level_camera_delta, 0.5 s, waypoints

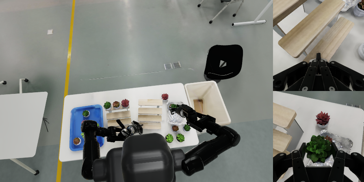R 287 1160 386, -22 82 53, 93 1 36, 58. L 27 1287 263, 52 76 38, 59 -1 -81, 0. Camera 1356, -1 91 41, 100 1 0

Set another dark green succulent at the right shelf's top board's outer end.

R427420531501499499482 L501500500500500500500
